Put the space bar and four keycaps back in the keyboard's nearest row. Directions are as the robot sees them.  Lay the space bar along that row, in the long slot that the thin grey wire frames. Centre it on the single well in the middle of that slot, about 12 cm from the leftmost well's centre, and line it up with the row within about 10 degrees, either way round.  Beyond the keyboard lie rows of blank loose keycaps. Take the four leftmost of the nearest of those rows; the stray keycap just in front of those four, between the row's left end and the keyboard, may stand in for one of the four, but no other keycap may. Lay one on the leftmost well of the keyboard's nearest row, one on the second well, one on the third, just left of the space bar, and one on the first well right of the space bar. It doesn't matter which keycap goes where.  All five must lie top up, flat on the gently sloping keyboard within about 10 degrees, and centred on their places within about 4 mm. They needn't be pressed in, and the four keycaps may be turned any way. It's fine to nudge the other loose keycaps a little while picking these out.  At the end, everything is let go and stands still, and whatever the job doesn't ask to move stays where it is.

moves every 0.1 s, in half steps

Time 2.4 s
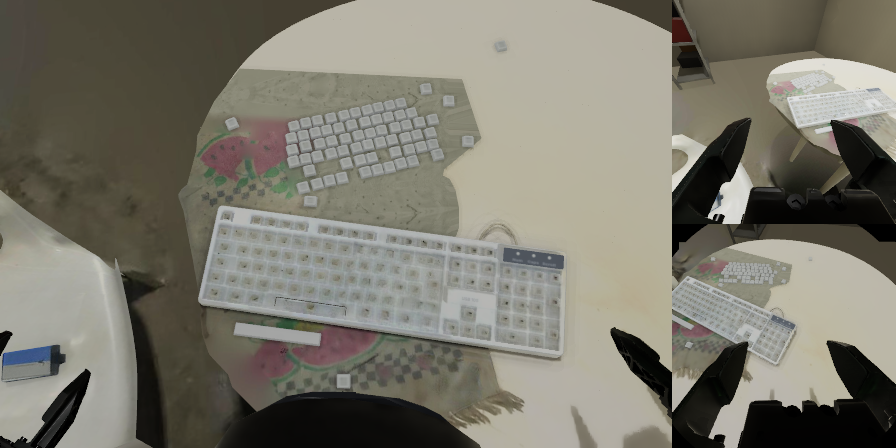C568 R572628280472560575595503532082e574623216 L434629273542525587591495458082e446638209

L518510518492498502492
L537520539487494505492
L568536567477492507481
L586548581470488511485e482512557
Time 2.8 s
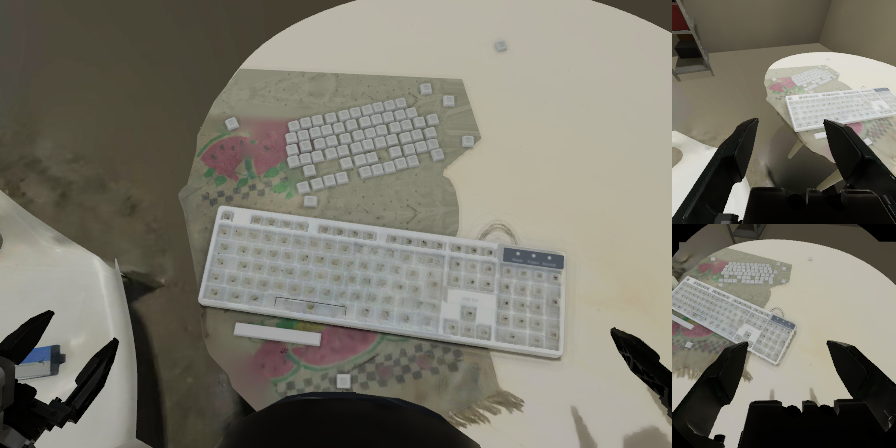C568 R572628280472560575595503532082e574623216 L442633282538534586592494462064e446639214

L598556591462488513478e454498578
L604562589460488513484
L621566583457494510480
L614570581454490512486
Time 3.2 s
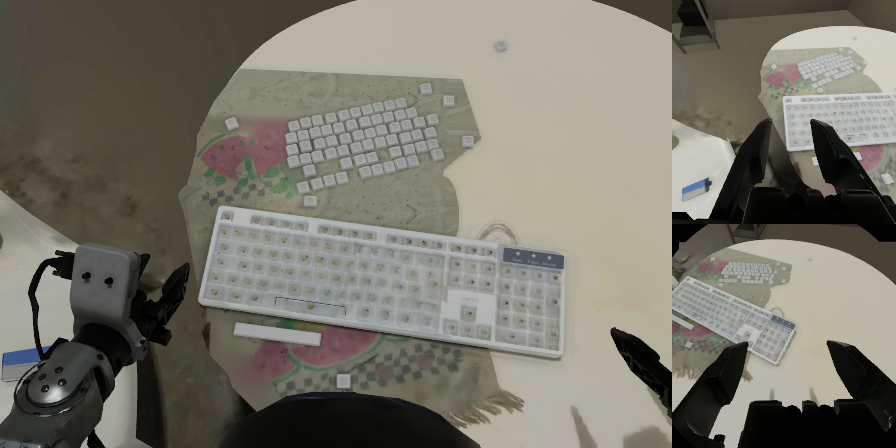C568 R572628280472560575595503532082e574623216 L457642300524553581597495475036e444640235

L618572576449494509486
L623570583447494510492
L615572583448492516495e568458622
L600572582451488519500e565440606
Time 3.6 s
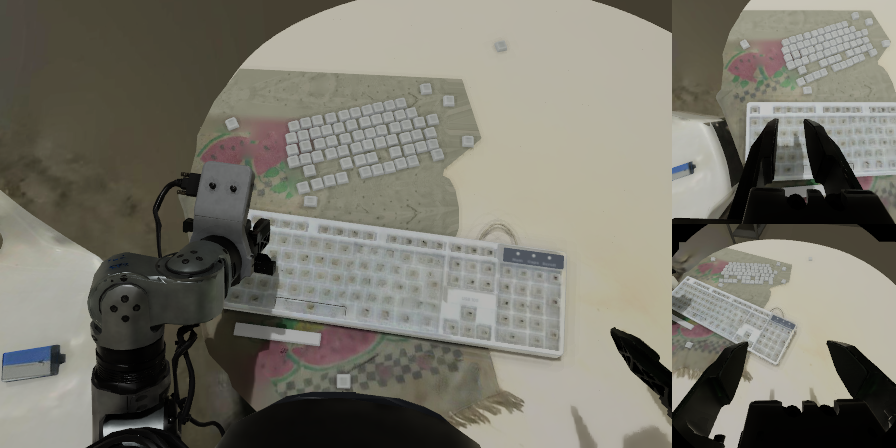C568 R572628280472560575595503532082e574623216 L479653316518576563598493480025e454635258

L591568584455484518500
L582566584457482520500
L544560552473488516500
L505554523489490513500
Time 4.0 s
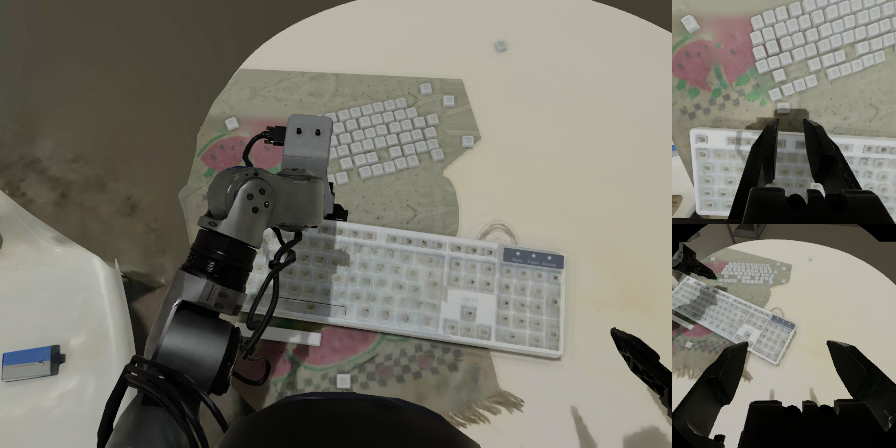C568 R572628280472560575595503532082e574623216 L492665327507590544599498489025e467622272

L494526512499496506500
L505496513
L505484513506502501500
L510476516508502498500
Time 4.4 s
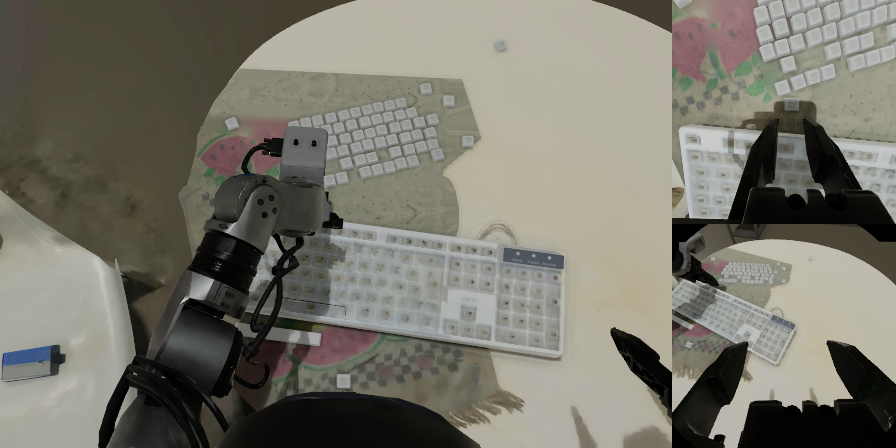C568 R572628280472560575595503532082e574623216 L490669327504591542600500491025e468622272

L510476516508502498500
L507478515508502500500
L507476515508502500500
L507476515508502500500
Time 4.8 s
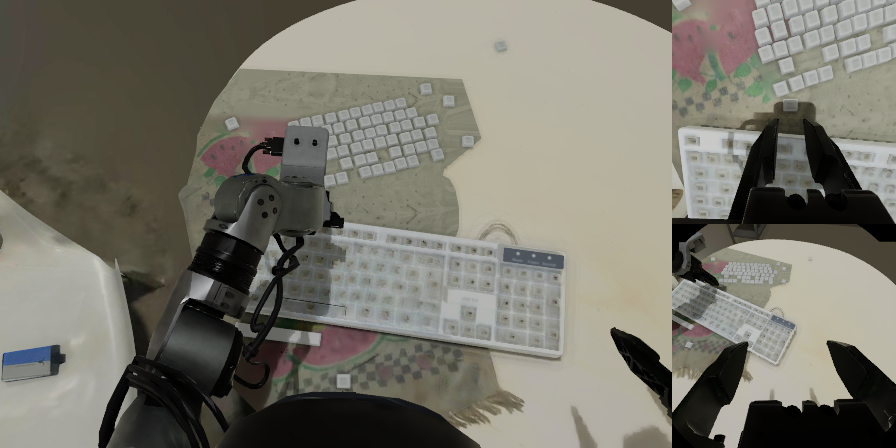C568 R572628280472560575595503532082e574623216 L491669327504591542600500491025e468622272

L507478515506502501500
L507478515506502501500
L507480513506502501500
L509478514508502498500
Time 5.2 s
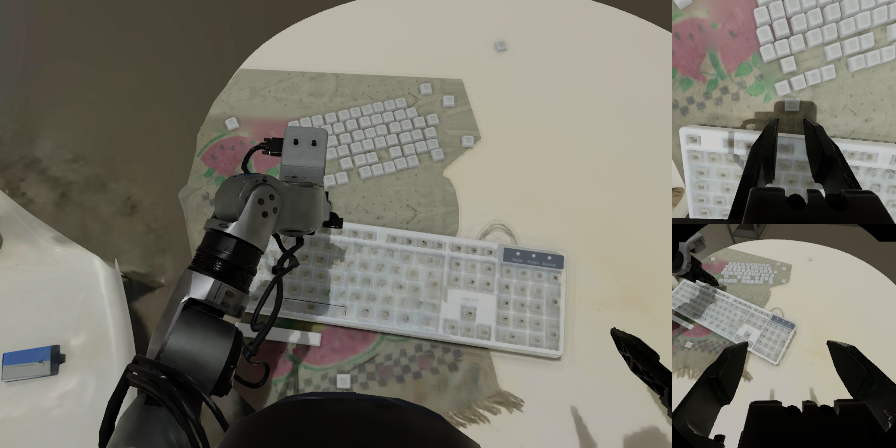C568 R572628280472560575595503532082e574623216 L490669327504591542600500491025e468622272

L509476514508502498500
L509478514508502498500
L509478514508502498500
L509478512508502498500
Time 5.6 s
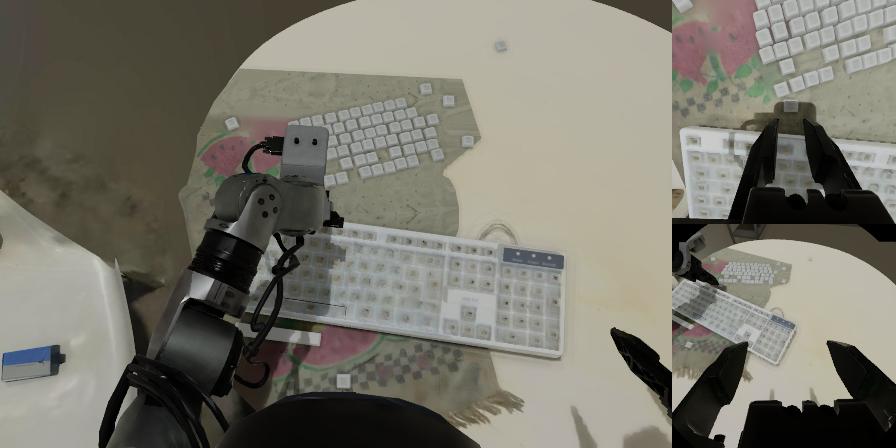C568 R572628280472560575595503532082e574623216 L491669327504591542600500490025e468622272

L507480513506502499500
L507480513506502499500
L507480513
L507476515508502500500
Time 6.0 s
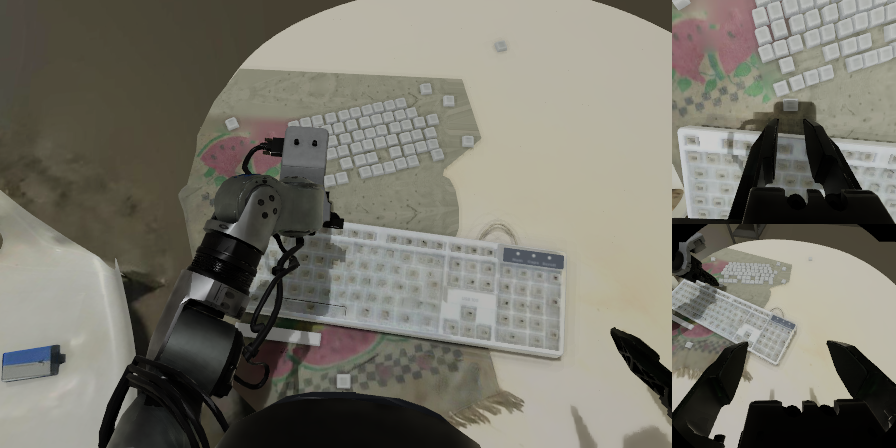C568 R572628280472560575595503532082e574623216 L491669327504591542600500490025e468622272

L507478515508502500500
L507476515508502500500
L507478513506502501500
L507478513506502501500
L507480513506502499500
L508484527510504498500
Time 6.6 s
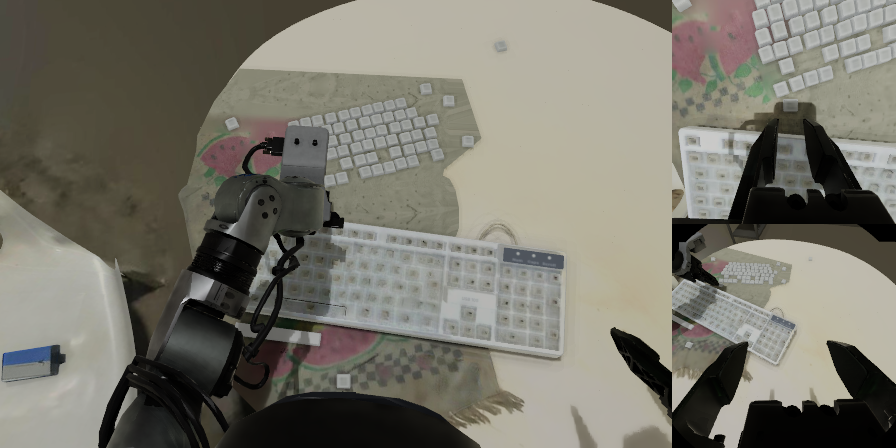C568 R572628280472560575595503532082e574623216 L491669327505591542599499490025e468622272

L509490539514506499500
L505492542516506500500
L504492534516508500500
L508494525515506501500
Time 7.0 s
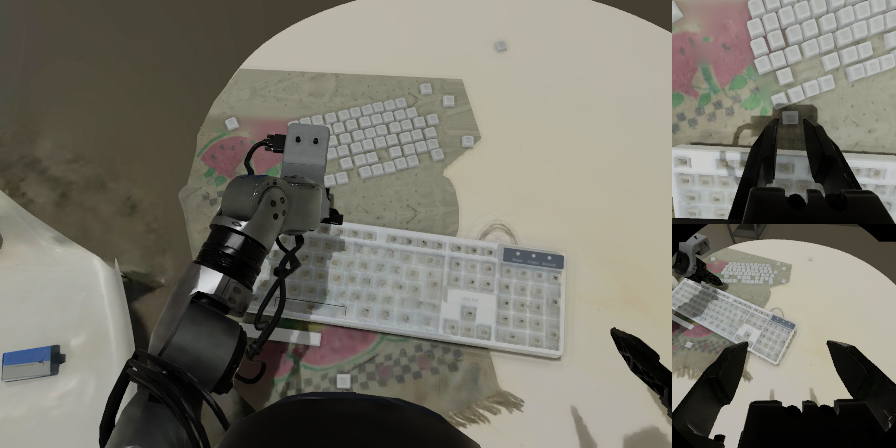C568 R572628280472560575595503532082e574623216 L491671330507588546599499487025e468620273

L507494521512504499500
L504496516508502500500
L507492513506502501500
L507488513506502501500
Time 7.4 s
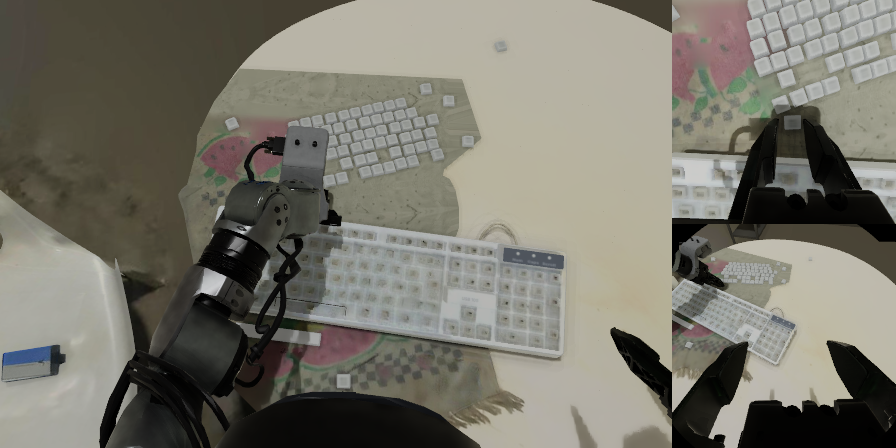C568 R572628280472560575595503532082e574623216 L491673331507588548599499487025e469621273

L509486512506502501500
L507484513506502501484
L507484511504502501484
L510484508504504499492
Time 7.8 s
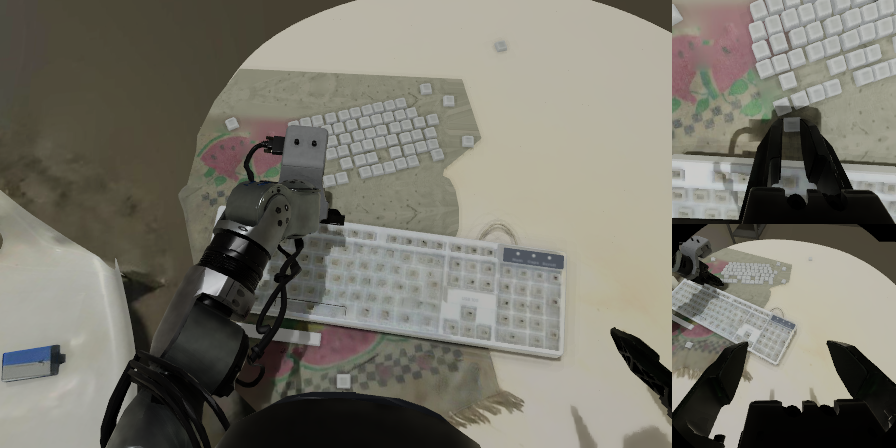C568 R572628280472560575595503532082e574623216 L491674332506587549599500488016e469621273

L510484508504504499493
L510484508504504499493
L508484508
L508484508
L508484508
L508484508
L508484508
L508484508
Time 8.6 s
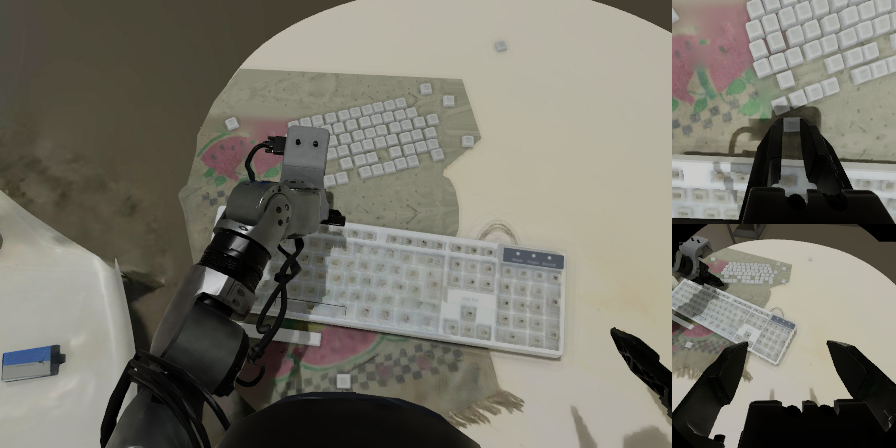C568 R572628280472560575595503532082e574623216 L491673332507587548599499486016e469620273

L507486511
L504490507
L503492505
L501492506
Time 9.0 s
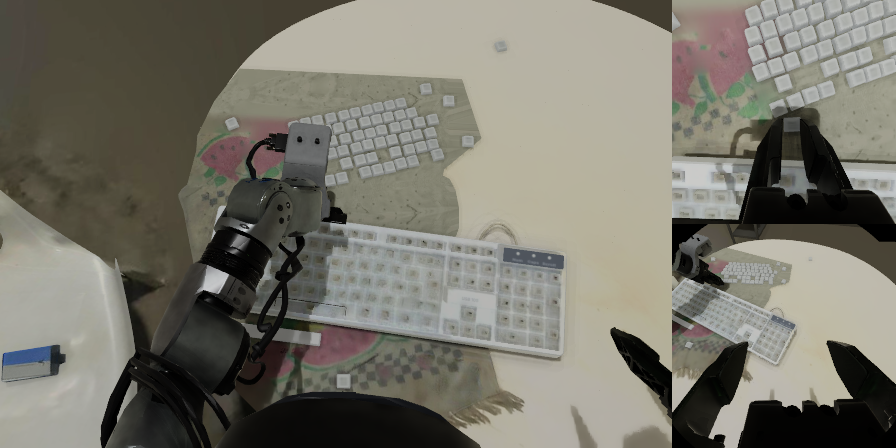C568 R572628280472560575595503532082e574623216 L492673332508587549599499486016e469620273

L501494506
L501494506
L501492506
L501492506
L501494506
L501492506
L501494506
L501494506
L501492506
L501492506
L501492506
L501492506
L501492506
L501494506
L501494506
L501494506
L501494506
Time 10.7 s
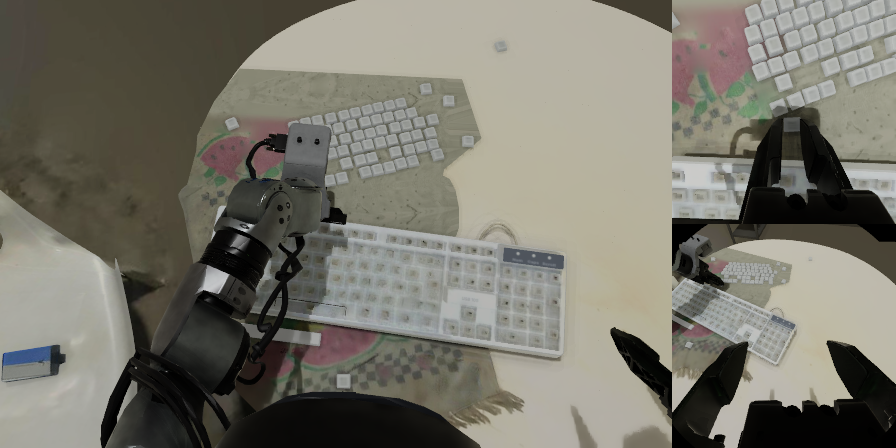C568 R572628280472560575595503532082e574623216 L491673332508587548599499486016e469620273

L501492506
L501492506
L501486506
L501482506
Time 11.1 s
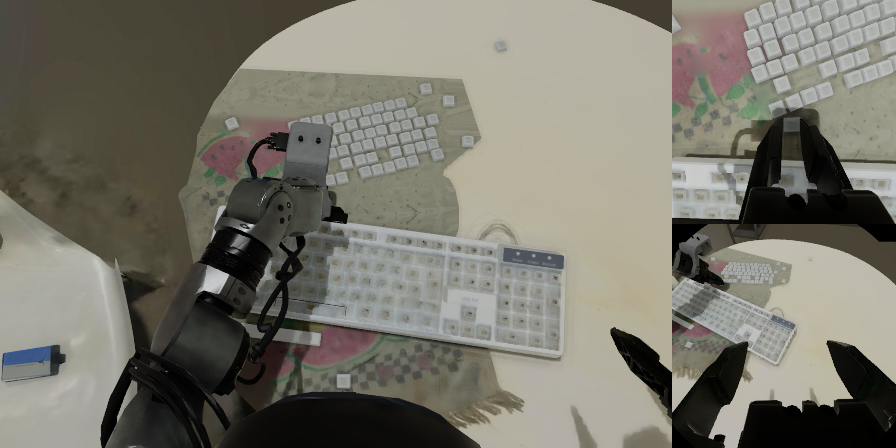C568 R572628280472560575595503532082e574623216 L492672332508587549599500485016e469620273

L501470504
L499460504
L505438495503506497490
L510422481502516500490
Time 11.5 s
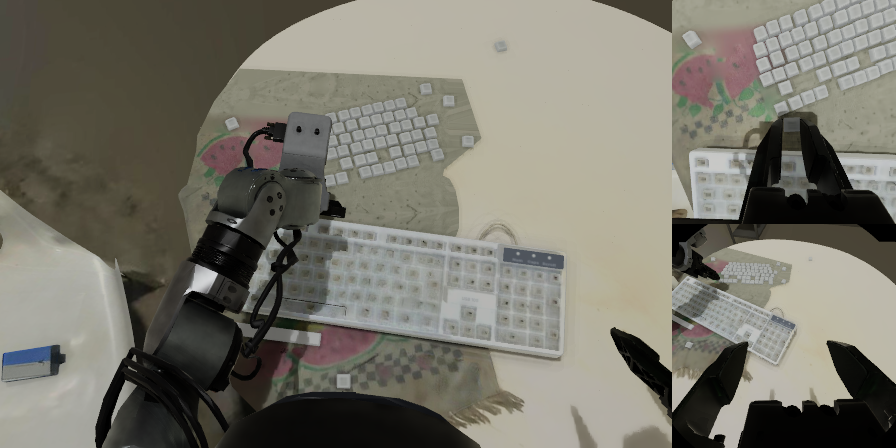C568 R572628280472560575595503532082e574623216 L491665332507587550599502483016e466620273

L522436460504546499490
L532464440502570500490
L536482431505586503490
L545488424503592503490
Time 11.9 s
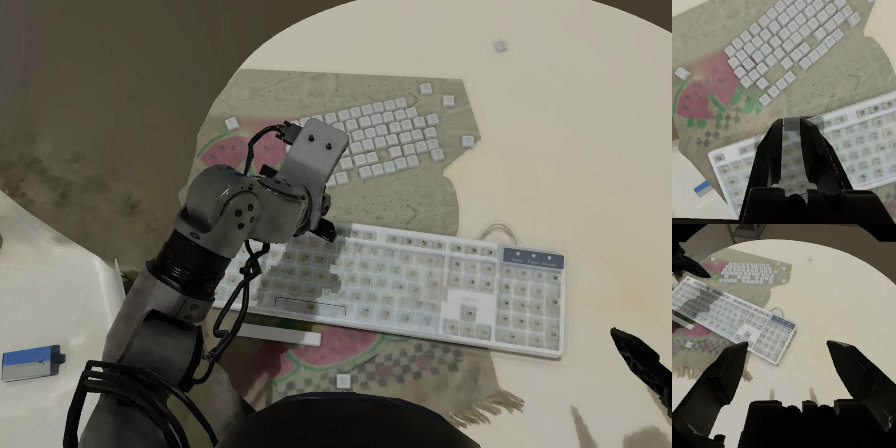C568 R572628280472560575595503532082e574623216 L495658323527585545584502446016e458620272

L542498423503590505490
L538504422505590505490
L543504425507590503490
L542506423507590503490
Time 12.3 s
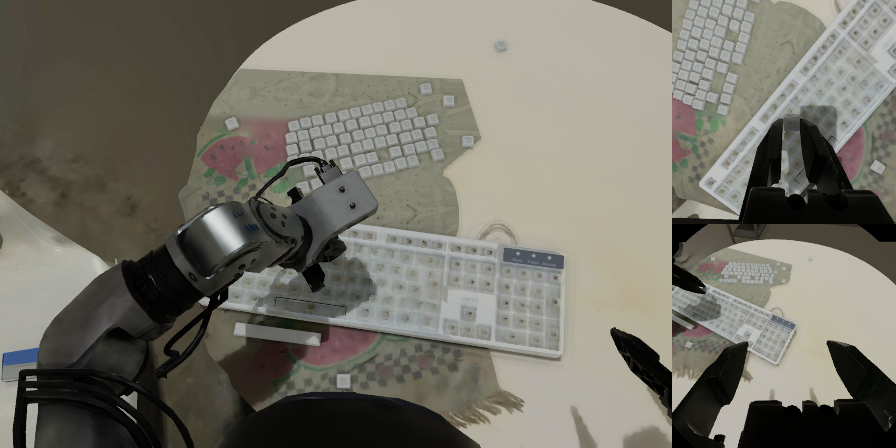C568 R572628280472560575595503532082e574623216 L501659308544586526543505410016e449615272

L544512421506590501490
L539516419506588501490
L534526433506576501490
L529536446508564500490
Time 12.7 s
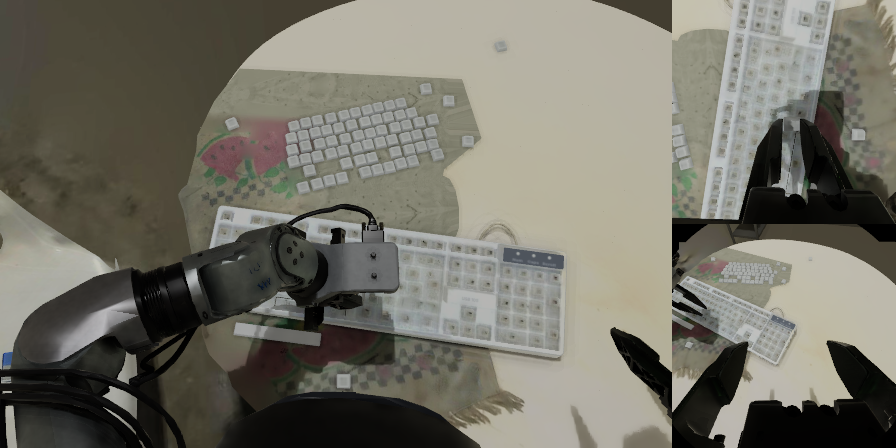C568 R572628280472560575595503532082e574623216 L507663294551586502493506400016e447613272

L517532476506536499490
L509526496505514497490
L504514507
L504502509
